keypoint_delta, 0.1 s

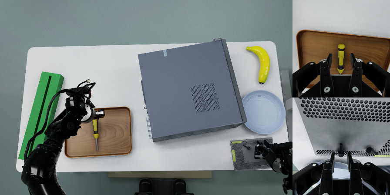R 453 1227 108, -8 83 55, -99 0 -15, 28. L -274 1176 214, -1 100 4, 99 0 15, 47. Camera 1252, -3 97 25, 100 3 0

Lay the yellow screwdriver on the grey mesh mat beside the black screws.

R499487501504499500495499499 L500510500504501502496501500
